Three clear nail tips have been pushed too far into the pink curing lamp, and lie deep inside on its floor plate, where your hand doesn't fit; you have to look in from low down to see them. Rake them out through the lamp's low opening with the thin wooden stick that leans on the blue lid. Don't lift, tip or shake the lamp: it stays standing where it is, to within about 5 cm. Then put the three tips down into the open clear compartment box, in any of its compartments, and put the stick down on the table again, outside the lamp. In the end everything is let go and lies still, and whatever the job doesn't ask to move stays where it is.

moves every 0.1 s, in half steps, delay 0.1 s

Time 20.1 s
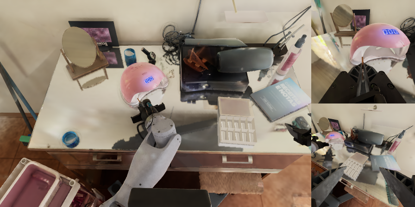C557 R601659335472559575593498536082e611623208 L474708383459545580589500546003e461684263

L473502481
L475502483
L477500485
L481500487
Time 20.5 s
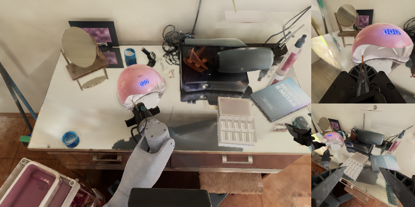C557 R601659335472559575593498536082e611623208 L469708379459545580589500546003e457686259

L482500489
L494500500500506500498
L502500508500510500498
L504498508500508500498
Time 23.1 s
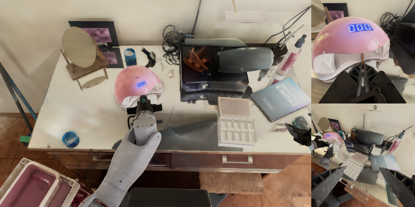C557 R601659335472559575593498536082e611623208 L479711394491548587599500510003e446684267

L489494524498514500498
L481494515500520502498
L486496509500514502498
L494494508500508500498
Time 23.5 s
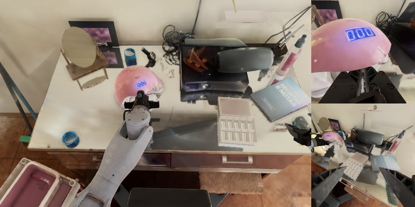C557 R601659335472559575593498536082e611623208 L477711397500549587600501499003e441682270

L506494504500510500498
L504496502500510500498
L498496490502520500498
L491498478502530500498
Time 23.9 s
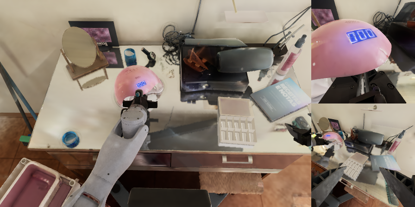C557 R601659335472559575593498536082e611623208 L479710396510549587599499489003e435681270

L479506469504532502498
L481508467508532500498
L485510467506532500498
L485508469502532502498e445476485
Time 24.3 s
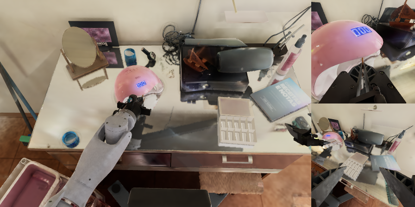C557 R601659335472559575593498536082e611623208 L477711390531545583594499465003e422677266

L491502472500528502498
L493500474500524502498
L501500472500520502498
L503500472500514502498
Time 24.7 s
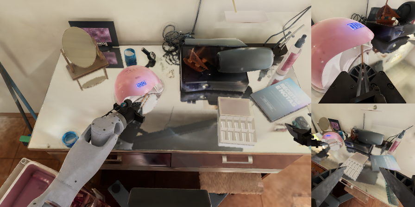C557 R601659335472559575593498536082e611623208 L476711383546546576585500448003e413673263

L513500469500508500498
L518502467
L510490466500498500498
L497480468500494500498
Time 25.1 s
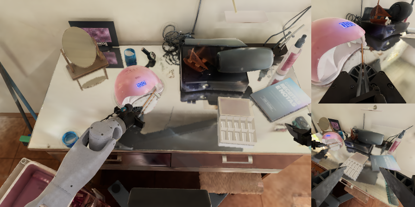C557 R601659335472559575593498536082e611623208 L478711377547546575584500446003e411672260

L487472467500486500498
L486472463500482500498
L495482474500490498498
L500494490
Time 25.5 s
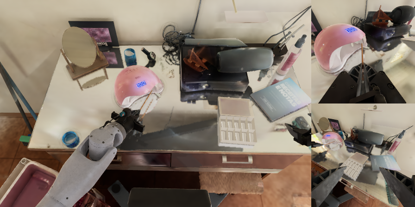C557 R601659335472559575593498536082e611623208 L476706371540546579589500455003e410673254

hold
hold
hold
L489510526498488500498
L478522551498478502498
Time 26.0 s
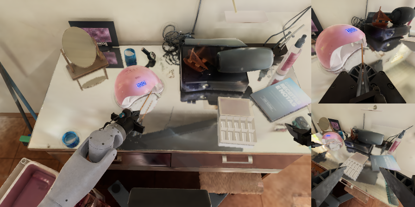C557 R601659335472559575593498536082e611623208 L474707373537547580591500458003e412674254

L486514541500484500498
L502512546500480498498
L505516562502472498498
L514508545502482498498
